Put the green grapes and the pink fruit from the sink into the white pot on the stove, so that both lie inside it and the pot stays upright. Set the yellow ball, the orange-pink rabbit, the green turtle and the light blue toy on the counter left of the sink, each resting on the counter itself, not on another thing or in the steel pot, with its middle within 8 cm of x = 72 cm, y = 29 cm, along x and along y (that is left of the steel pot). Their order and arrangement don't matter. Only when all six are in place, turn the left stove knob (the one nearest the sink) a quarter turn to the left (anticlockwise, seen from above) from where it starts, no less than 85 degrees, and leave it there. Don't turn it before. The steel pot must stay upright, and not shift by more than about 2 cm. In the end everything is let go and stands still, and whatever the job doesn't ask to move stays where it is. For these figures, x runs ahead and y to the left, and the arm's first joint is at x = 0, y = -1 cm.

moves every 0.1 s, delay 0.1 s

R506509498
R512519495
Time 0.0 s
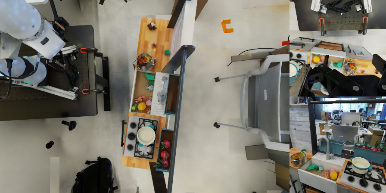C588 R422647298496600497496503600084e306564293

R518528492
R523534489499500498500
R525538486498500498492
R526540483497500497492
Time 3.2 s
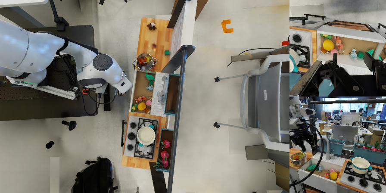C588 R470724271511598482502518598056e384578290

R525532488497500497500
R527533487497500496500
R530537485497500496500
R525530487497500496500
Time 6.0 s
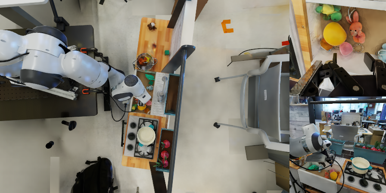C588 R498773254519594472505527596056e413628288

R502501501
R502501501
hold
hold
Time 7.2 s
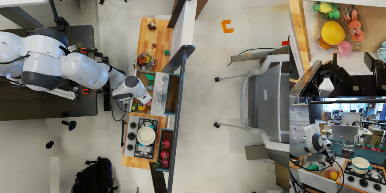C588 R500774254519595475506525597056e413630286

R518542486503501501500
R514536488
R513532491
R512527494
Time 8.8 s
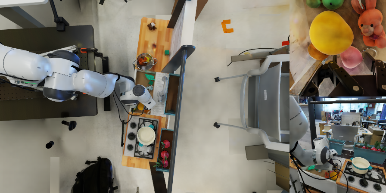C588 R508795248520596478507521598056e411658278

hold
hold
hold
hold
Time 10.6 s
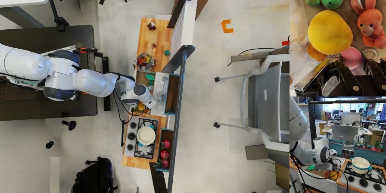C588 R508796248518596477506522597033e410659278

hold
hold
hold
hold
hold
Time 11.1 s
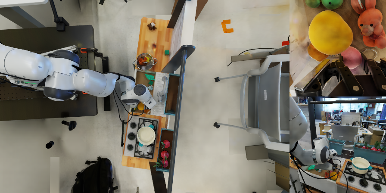C588 R508796248518596477507522597033e410659278

hold
R498493502
R496487504
R494480505
R493473507
R491467510
R489463512
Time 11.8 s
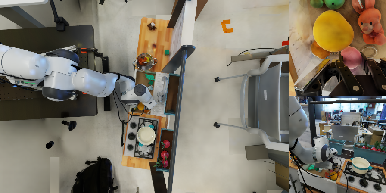C588 R507792248517596477508522597033e411654278

R486458511
R483455509
R480451501500500499490
R478447494501501499490
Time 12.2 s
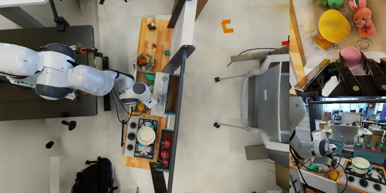C588 R507782249518596477508522597033e412643279

R476444485502502498490
R476441479503503497490
R478439471504503496490
R479439468505503496490
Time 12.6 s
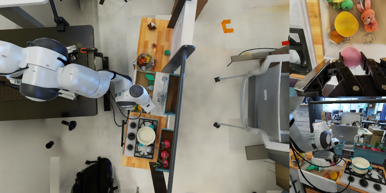C588 R504768242518596477513521597033e411628277

R483440464505502495490
R487441462506502495490
R491451464506501495490
R495461467505501496490
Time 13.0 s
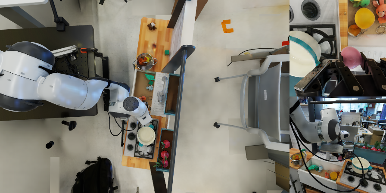C588 R501751227521595478520517596033e405616268

R496469469505501497490
R498481484504500498490
R502486482504500498490
R506488476503500498490
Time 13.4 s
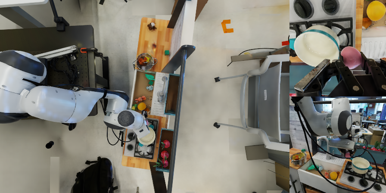C588 R500742216524595481525513596033e400611261

R508488467504501497490
R508491473503500498490
R510496470503500497490
R513502471503500497490
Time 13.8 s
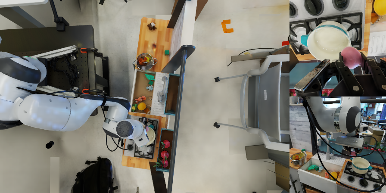C588 R500738207525595483528510595033e398611256

R515504472503500497490
R515505473502500497490
R514505479502499497490
R513508485501498498490
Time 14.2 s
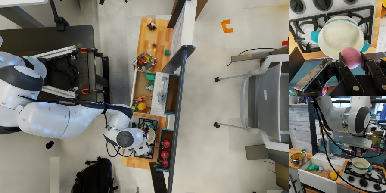C588 R502738198526595484531508595033e397615251

R511511490501498498490
R510512493
R510512494
R509511494
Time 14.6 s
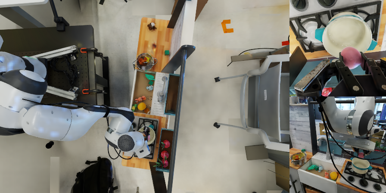C588 R503740194526595484531507595033e397620250

R508510494501498498490
R508509494
R507509494
R507506496
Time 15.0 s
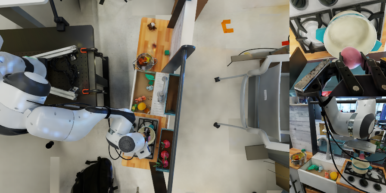C588 R504743192527595484532507595032e397623249

R506504498
R506502500
R505502501
R505501501
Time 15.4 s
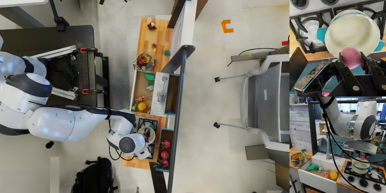C588 R504744191527595484532507595032e398625248

R504502501
R504502501
R502502500
hold
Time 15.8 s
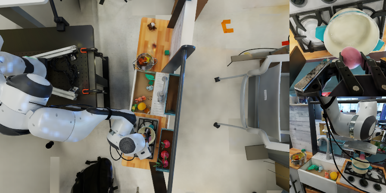C588 R505744191528595485530506595032e397625248

hold
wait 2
R500509500
R500519500
R500519500
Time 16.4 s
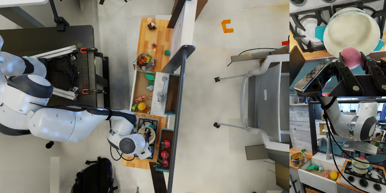C588 R505745191528595485530506595032e398627248

R501521499500501499490
R503520498
R504518498
R505515498
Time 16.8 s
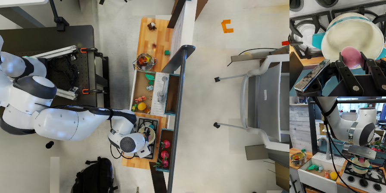C588 R504751192527595486530505595032e398631247

R506512498
R506510498
R506509499
R506509499
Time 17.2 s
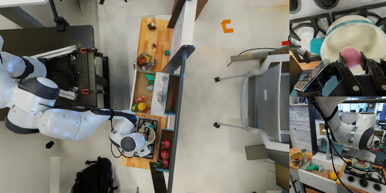C588 R504755191527595487531505595032e398635247

R505510500
R505507500
R505505500498500498523
R506502499498500498524
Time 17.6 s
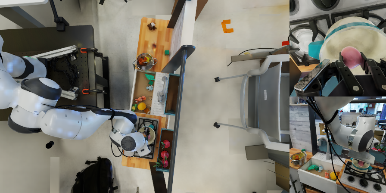C588 R504758191527595487531504595032e399637247

R506500499498500498524
R505499499498500498517
R504500500498500499508
R503500500
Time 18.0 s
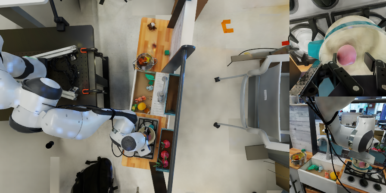C588 R505758191528595487531504595056e399638247

hold
hold
R499500498
R499500498
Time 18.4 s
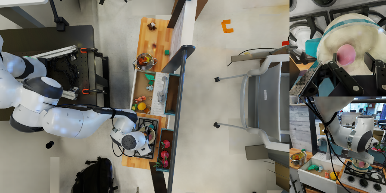C588 R506758192528595486530505595056e399638248

hold
hold
hold
hold
hold
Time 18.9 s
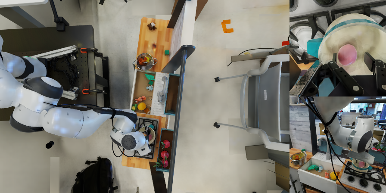C588 R506758191528595485530506595056e399639248

hold
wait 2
R499491500
R499483500
R499473501
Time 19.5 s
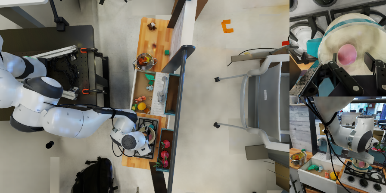C588 R506758191528595485531506595056e399638248

R498464502
R494462514499502502505
R489463526499504504505
R485474540497506506514
